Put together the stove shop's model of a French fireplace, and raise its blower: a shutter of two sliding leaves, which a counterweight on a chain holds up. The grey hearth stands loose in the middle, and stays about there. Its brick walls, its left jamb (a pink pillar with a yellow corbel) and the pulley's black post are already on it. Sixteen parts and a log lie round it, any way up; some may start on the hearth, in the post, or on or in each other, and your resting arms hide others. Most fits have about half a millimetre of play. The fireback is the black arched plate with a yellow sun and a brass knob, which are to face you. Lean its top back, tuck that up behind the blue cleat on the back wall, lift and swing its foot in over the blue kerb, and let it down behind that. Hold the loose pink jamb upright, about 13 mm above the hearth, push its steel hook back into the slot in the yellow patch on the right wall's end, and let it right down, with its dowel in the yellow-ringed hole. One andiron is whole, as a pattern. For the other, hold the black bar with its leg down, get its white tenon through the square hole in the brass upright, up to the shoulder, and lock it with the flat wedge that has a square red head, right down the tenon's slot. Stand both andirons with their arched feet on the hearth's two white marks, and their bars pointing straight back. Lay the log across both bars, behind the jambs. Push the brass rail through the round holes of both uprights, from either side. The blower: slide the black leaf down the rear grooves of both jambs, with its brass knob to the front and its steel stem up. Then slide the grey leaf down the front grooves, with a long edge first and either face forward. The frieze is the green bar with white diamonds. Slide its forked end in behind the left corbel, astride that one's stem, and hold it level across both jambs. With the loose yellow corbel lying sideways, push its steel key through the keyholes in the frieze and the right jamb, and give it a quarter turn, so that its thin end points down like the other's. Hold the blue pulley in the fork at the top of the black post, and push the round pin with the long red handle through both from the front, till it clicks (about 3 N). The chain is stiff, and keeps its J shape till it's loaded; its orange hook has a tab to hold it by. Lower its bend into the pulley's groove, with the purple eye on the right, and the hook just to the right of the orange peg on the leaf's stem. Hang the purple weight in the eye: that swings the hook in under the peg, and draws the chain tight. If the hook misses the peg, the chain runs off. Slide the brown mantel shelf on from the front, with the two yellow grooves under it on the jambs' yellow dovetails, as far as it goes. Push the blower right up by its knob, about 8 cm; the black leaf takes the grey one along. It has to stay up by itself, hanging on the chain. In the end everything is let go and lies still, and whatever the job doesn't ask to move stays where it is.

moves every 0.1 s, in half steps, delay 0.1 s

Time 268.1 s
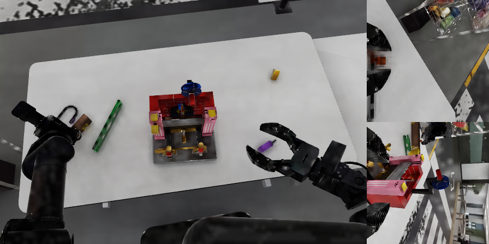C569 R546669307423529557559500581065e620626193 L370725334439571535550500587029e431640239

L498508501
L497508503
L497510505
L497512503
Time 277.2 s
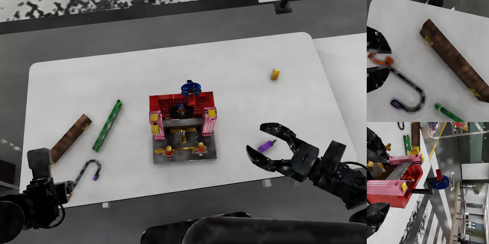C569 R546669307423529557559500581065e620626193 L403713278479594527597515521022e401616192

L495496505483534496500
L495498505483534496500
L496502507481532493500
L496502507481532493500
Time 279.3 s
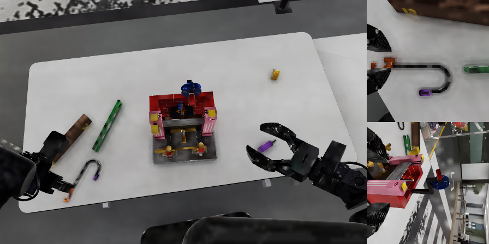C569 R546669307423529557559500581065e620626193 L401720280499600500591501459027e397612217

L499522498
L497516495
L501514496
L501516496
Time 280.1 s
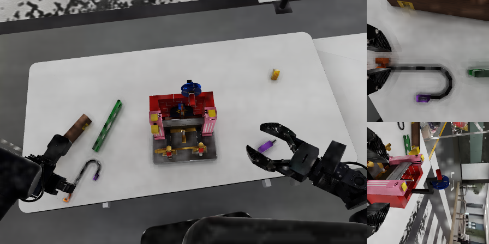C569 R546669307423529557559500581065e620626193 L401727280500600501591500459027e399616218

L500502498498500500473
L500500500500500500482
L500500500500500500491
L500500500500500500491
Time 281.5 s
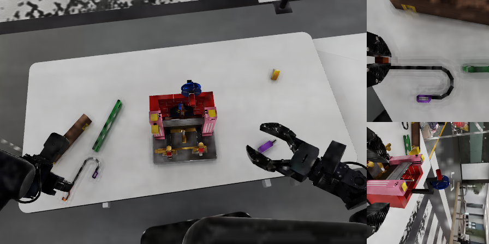C569 R546669307423529557559500581065e620626193 L403719280501600504592500461009e396611214

L557452528536492494491
L565456528536492494491
L571452531534492494491
L576446537534492494491
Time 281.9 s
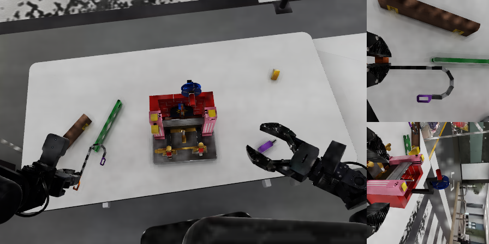C569 R546669307423529557559500581065e620626193 L415708288504595530595506468009e393603204

L577442539534492494491
L578440542534494494491
L578440543534494494491
L575438547534492494491
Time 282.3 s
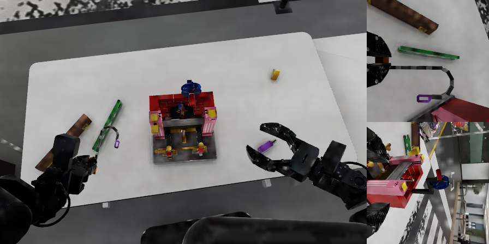C569 R546669307423529557559500581065e620626193 L430696298505584555597510476009e392599200

L574438551535492492491
L571436556535492492491
L568436558535492492491
L567436562535492492491
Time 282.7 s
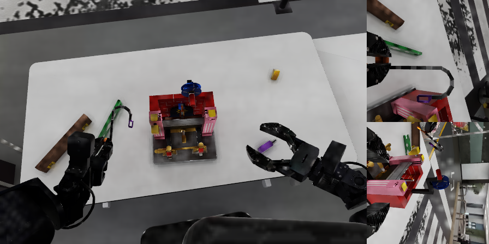C569 R546669307423529557559500581065e620626193 L443682309504567575598511485009e396608198

L565436563537490492491
L564440559537490492491
L565444553535492490491
L564458542533492491491
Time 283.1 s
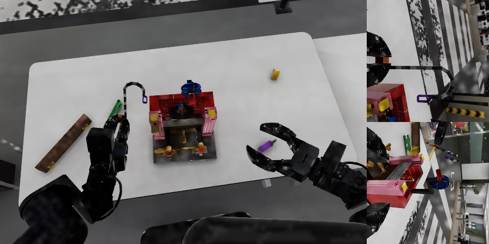C569 R546669307423529557559500581065e620626193 L456669322501544590599510495009e405624198

L562470531531492493491e572572501
L549486520520496494491e556552499
L553494509520496494491
L563494505526492496491
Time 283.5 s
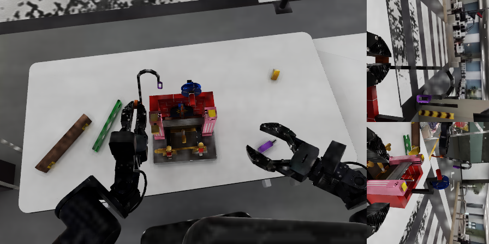C569 R546669307423529557559500581065e620626193 L467662328497524597600506501009e418637198

L566504497520494494491
L558508500517496496491
L552504506517496496491
L548508505513496497491
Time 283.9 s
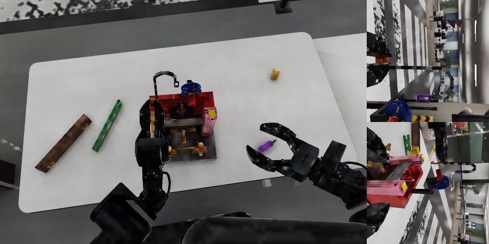C569 R546669307423529557559500581065e620626193 L479661329493508599600503506009e430645199

L538504505511498498491
L520502503
L512504509
L513502513502498499491
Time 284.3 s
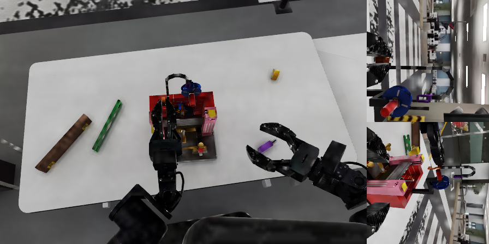C569 R546669307423529557559500581065e620626193 L486662329492502600600501508009e437649201

L515502514
L511502513
L509500513
L512502511
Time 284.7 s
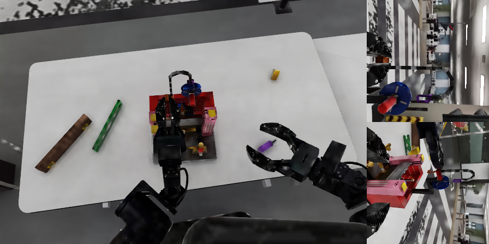C569 R546669307423529557559500581065e620626193 L488662332491501600600500509009e440650203

L512502511
L508502508
L505500505
hold
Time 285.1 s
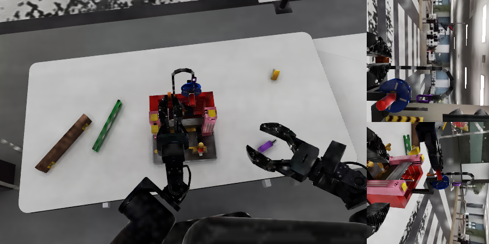C569 R546669307423529557559500581065e620626193 L489663334491501600600500509009e442651204

hold
hold
L504502499504500501491
L507508498
L507514498502498499491
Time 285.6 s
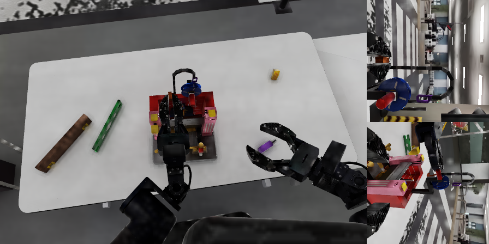C569 R546669307423529557559500581065e620626193 L490663334491499600600501509009e442651205

L506512499
L508514500
L506510499
L506510499
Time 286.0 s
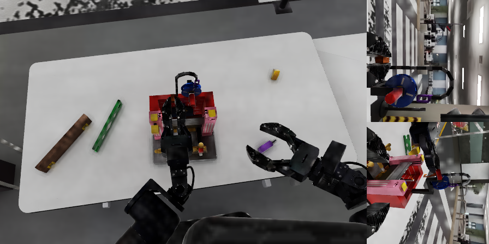C569 R546669307423529557559500581065e620626193 L492666333491499600600500509009e445652205

L506510501
L506510501
L506508501
L508510500
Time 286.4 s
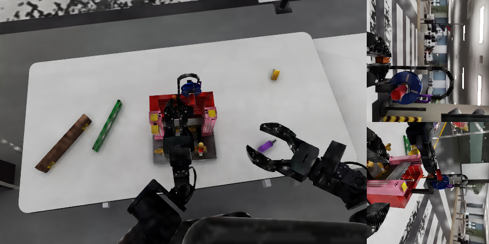C569 R546669307423529557559500581065e620626193 L493668333491499600600500509009e446652206

L506510501
L506512501e497500514
L506512501e497500514
L506510501
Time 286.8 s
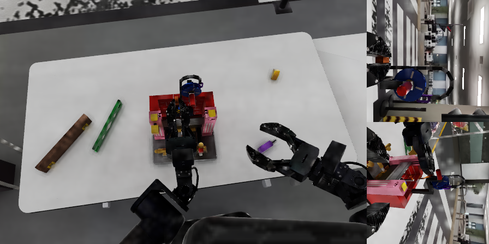C569 R546669307423529557559500581065e620626193 L495670334490499600600499510009e447652207

L502512500500500498491
L504512501
L504512499499500496491
L506512499499500494491
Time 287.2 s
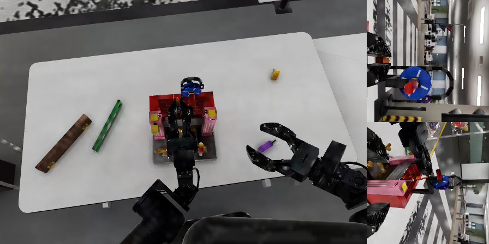C569 R546669307423529557559500581065e620626193 L495672334491498600600498509009e448653208

L506512501500500492491
L506514501500500492491e501500515
L506512499502500492491e500500516
L508512500502502492491
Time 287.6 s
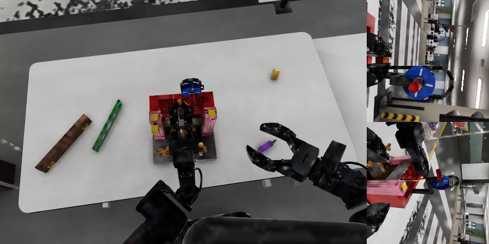C569 R546669307423529557559500581065e620626193 L497674334490499600599492510009e450653210

L506514499500500492491
L506512501499500494491
L504514501499500496491
L502512500501500496491
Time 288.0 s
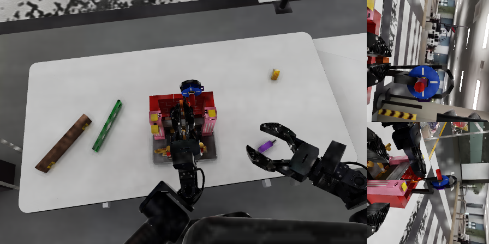C569 R546669307423529557559500581065e620626193 L498677334491499600599487509009e451653211

L502512500e498498518
L502516500e495498521
L502512500
L502514500
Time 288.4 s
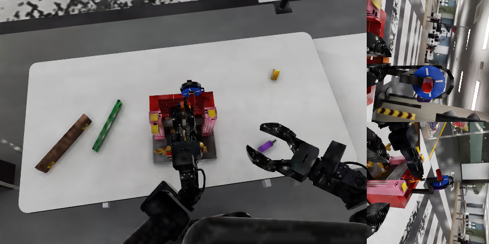C569 R546669307423529557559500581065e620626193 L498679334491498600599486509009e452653213

L502514500
L502514500
L500506500
Le494498509
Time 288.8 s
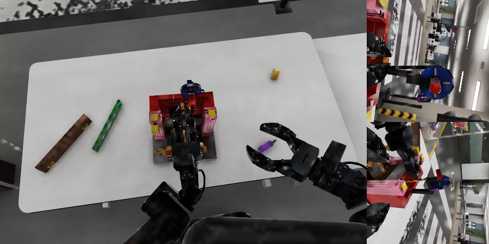C569 R546669307423529557559500581065e620626193 L499682334491499600599486509009e453653214

Le492498508
hold
hold
hold
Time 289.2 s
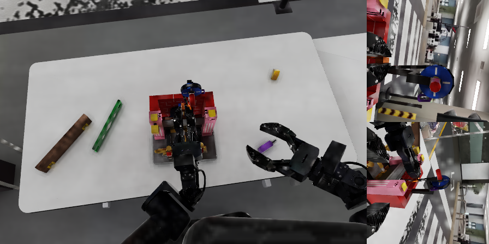C569 R546669307423529557559500581065e620626193 L499681334491498600599486509009e452653215

hold
L498502500500500500514
L500502500500500500513
L500500500500500500511
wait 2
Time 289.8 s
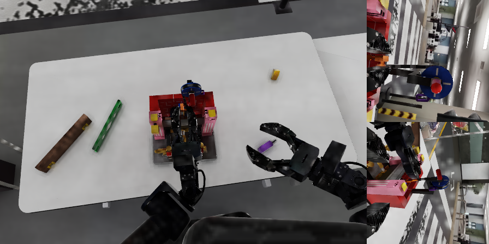C569 R546669307423529557559500581065e620626193 L499682334491498600599486509021e452653215

hold
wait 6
R528496494492504508500 L502500474
R558492489483510519500 L505502446
R560498492486510515500 L509506447
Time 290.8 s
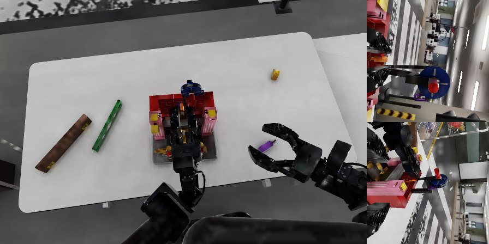C569 R549668306422527557560506579065e620625191 L499681331490498600599486509021e451653214

R547502495485510511493 L507506444496502499500
R540500495481512510493 L504500433498504501500
R540500495481510510495 L506504425498506501500
R540502497475512510500 L495498443495518505500
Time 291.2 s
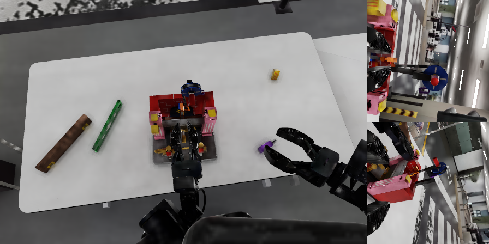C569 R558668305424527560565522573060e621621188 L499681319492499600599487508021e446652206

R540506497469516509500 L481490458492530508500
R535506498468516507500 L470484470494534509500
R531508501468514507500 L477482474494536509500
R524508504468514505494 L475484475493536511500
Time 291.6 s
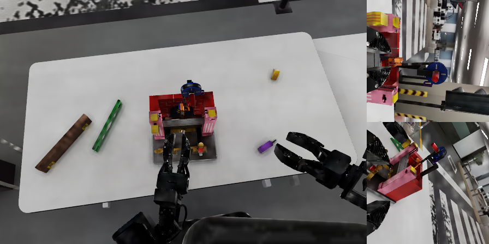C569 R566670304429536561570542557059e622618186 L495680310513504599599492487021e428644201

R522508503467514502494 L474480479494536509500
R519506507467512502493 L474480479494536509500
R519508509468514503500 L474482479493536511500
R516508512469514501500 L472484481493536511500
